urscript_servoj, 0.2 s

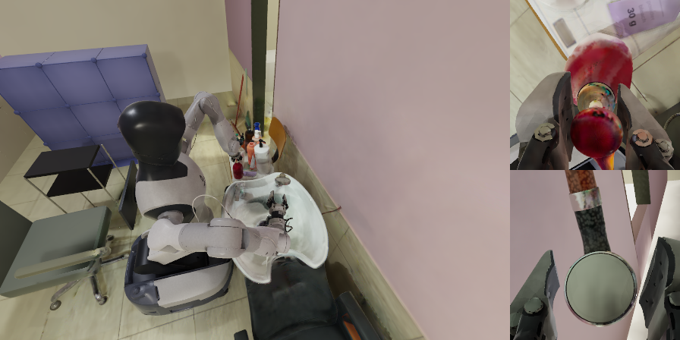R joints -143 67 98 -96 -169 44 63, 480 -61 418, 27 96 4, -93 25 25, 59. L joints 136 61 -80 -118 -116 18 18, 330 469 193, 18 40 -90, 86 -51 -6, 27. Camera 259 -670 1249, 12 69 -72, 98 -18 -1
servoj([-2.4885, 1.1704, 1.7110, -1.6823, -2.9480, 0.7600, 1.0965]) # right
rq_move(135) # right
servoj([2.3775, 1.0587, -1.3960, -2.0675, -2.0319, 0.3114, 0.3214]) # left
rq_move(201) # left

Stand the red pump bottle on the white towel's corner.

servoj([2.3754, 1.0570, -1.3944, -2.0707, -2.0304, 0.3108, 0.3238]) # left
rq_move(142) # left
